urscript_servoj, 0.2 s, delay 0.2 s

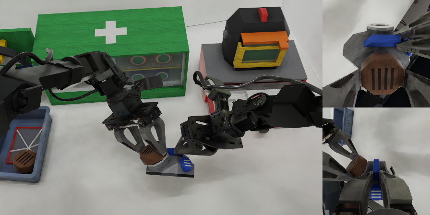R joints 35 -1 49 69 29 -30, 227 -8 158, 9 64 -76, 15 -76 -63, 12. L joints -21 17 24 -41 78 33, 226 56 167, -56 -46 -69, -37 -61 70, 56. Camera -104 59 826, 55 -4 -83, -7 -100 0
servoj([0.6120, -0.0096, 0.8535, 1.2008, 0.5122, -0.5201]) # right
rq_move(212) # right
servoj([-0.3692, 0.2961, 0.4180, -0.7150, 1.3553, 0.5820]) # left
rq_move(51) # left

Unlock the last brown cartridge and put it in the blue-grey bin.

servoj([0.6119, -0.0071, 0.8604, 1.1896, 0.5024, -0.5159]) # right
rq_move(255) # right
servoj([-0.3461, 0.2807, 0.4022, -0.7131, 1.3652, 0.5926]) # left
rq_move(200) # left
